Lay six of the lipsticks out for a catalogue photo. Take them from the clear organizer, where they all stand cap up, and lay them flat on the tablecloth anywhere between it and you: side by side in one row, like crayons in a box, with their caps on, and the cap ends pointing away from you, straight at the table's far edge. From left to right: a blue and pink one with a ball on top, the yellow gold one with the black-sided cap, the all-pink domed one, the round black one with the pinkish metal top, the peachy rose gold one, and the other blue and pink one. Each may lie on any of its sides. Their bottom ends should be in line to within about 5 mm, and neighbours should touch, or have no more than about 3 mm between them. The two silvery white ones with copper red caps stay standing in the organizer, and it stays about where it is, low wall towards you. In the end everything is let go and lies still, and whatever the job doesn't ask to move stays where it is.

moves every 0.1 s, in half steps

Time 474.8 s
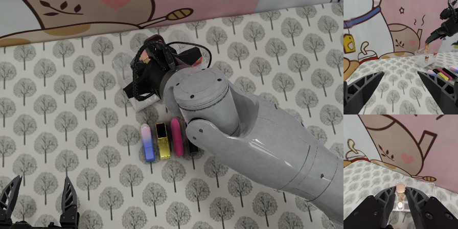C570 R489693355458562567584500554023e582670273 L446700298502524597600503497079e449679155

hold
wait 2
R507504493498502500500e505504495
R527518477492508500500e514514480
R550536450486514499500e525528462
R571550428480518496500e537536444
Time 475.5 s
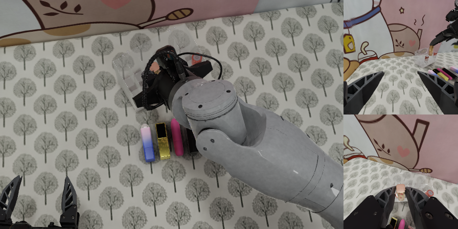C570 R496698348463566565588503547023e586673268 L446700298502524597600503497079e449679155

R584554410477518494500e543536433
R592550401477516492500e547532425
R592544399479514490500e547526425
R583534406482512486500e541516432
R565524423486508487500e530510447
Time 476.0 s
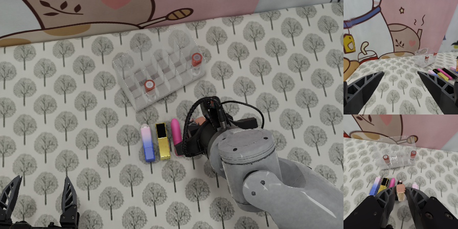C570 R518708324479580556594501534023e596679252 L446700298502524597600503497079e449679155

R539512452491504492500e518504467
R516506481e509502485
R503500496
hold
hold
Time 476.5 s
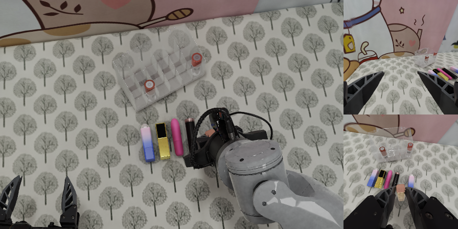C570 R522709320482582554595500532023e598679248 L446700298502524597600503497079e449679155

hold
R500516498
R500534498
R503546496e524480501
R503546494e529472508
R502530523504502499500
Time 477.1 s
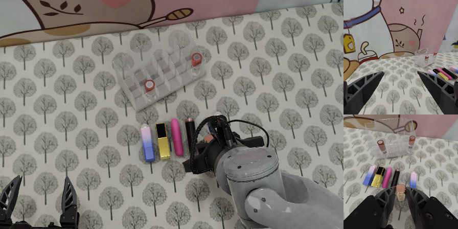C570 R521717321481582555595500532023e600677249 L446700298502524597600503497079e449679155

R492518543504506501500
R490520551504514501500
R492524551506518501509e470508527
R496532542506520501500e476506520
R501534539506520501500
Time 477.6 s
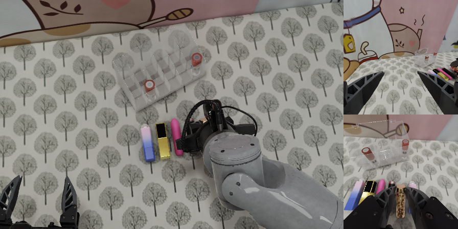C570 R520723333489578561598500518024e595679253 L446700298502524597600503497079e449679155

R499542526504510501500
R497546518504502501500
R500538508
R500526500
R500512498500500500514
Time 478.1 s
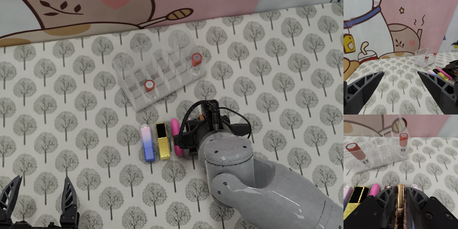C570 R520730336490576564599500516026e592681253 L446700298502524597600503497079e449679155

R501510496500500500505
R502506498
R502504500
hold
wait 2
R500486500
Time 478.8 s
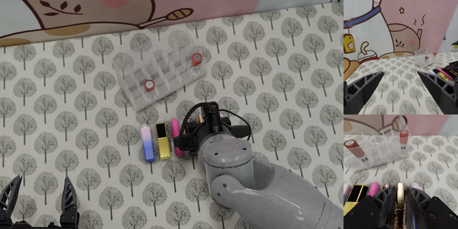C570 R520731336490576564599500516029e592681253 L446700298502524597600503497079e449679155

R500472500
R500448502
R500432502
R499452504
R497482506
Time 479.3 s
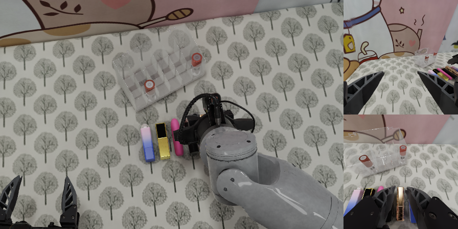C570 R520721336490576564599500516029e593680254 L446700298502524597600503497079e449679155

hold
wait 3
R499520494504500501500
R499542486506500501500
R501558482
R504556491
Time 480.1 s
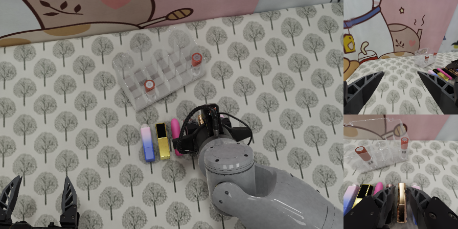C570 R519728334489574566599501516029e593681251 L446700298502524597600503497079e449679155

R504532499500500498495
R502514498500500498495
R498502500500500500495
R498500500500500500495
R500500500500500500495
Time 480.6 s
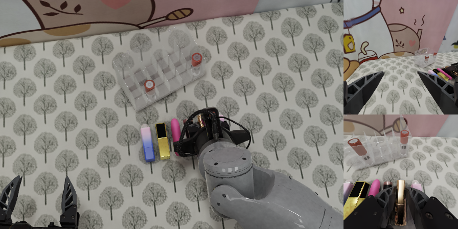C570 R520731334490574566599500516023e593681251 L446700298502524597600503497079e449679155

R500500500500500500495
R500500500500500500508
R501500496
R501500492
R501500492500500500514
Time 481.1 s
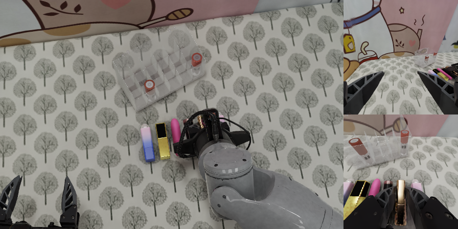C570 R520731333489574566599500516026e593681251 L446700298502524597600503497079e449679155

R501500496500500500505
hold
hold
hold
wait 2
R500486500
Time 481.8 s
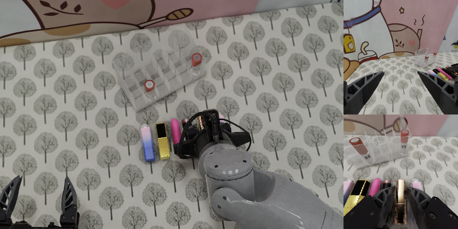C570 R520731333490574566599500516028e594681250 L446700298502524597600503497079e449679155

R500472500
R500464502
R499462504
R500462502
R499462504
